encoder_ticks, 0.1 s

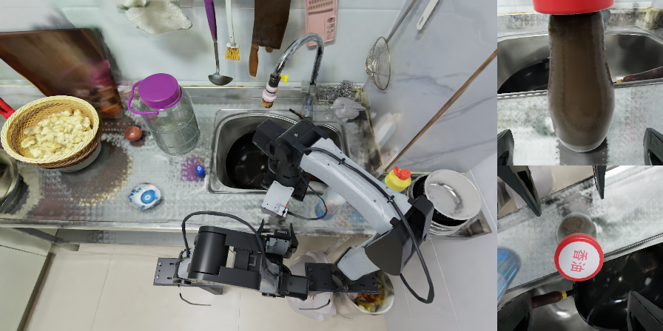R joints 44 90 90 -89 -1 -115, 191 -41 193, 0 2 -100, 36 93 1, 64. L joints -96 112 37 -11 -85 -84, 139 -34 48, 99 -12 -10, -12 -99 -2, 85. Camera -99 35 845, 49 3 -87, 4 -100 -1
2552,3074,3069,1035,2041,744,64,951,3319,2469,1928,1086,1089,85

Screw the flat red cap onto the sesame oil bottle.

2558,3076,3058,1036,2046,742,65,950,3319,2475,1926,1075,1083,85
